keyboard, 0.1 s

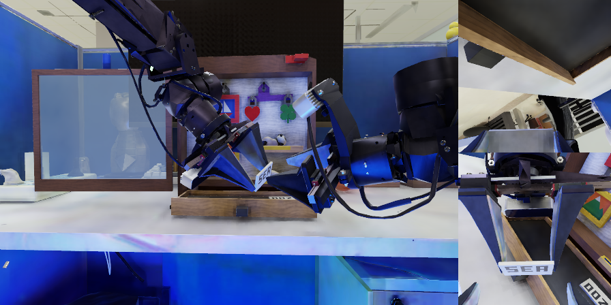R 76 38 403, -77 15 62, 54 -37 75, 60. L 41 50 436, 68 72 -14, 55 -38 74, 45. Camera 124, 0 3 100, 100 0 0

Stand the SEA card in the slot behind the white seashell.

R> a3 f1 w2 x1 L> x45
